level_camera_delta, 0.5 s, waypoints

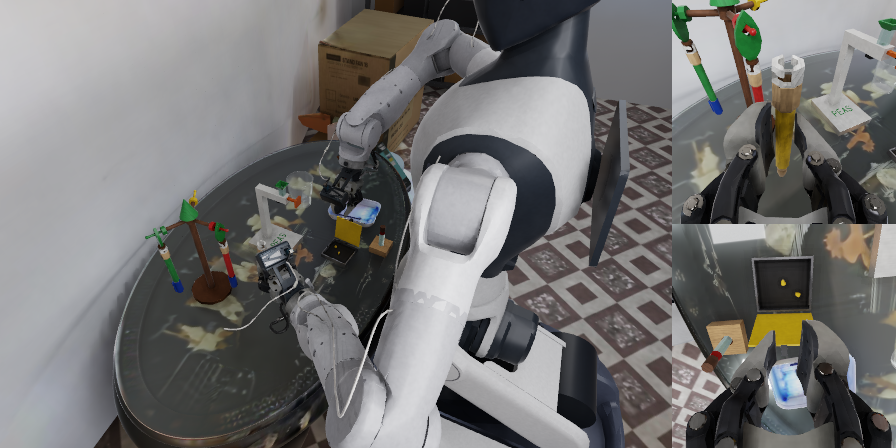R 20 809 894, -16 95 -26, -85 0 53, 17. L -163 721 636, -60 3 80, 80 0 60, 16. Camera 958, 0 69 72, 100 0 0

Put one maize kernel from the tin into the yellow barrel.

R487595475530499481499 L500500500500500500484
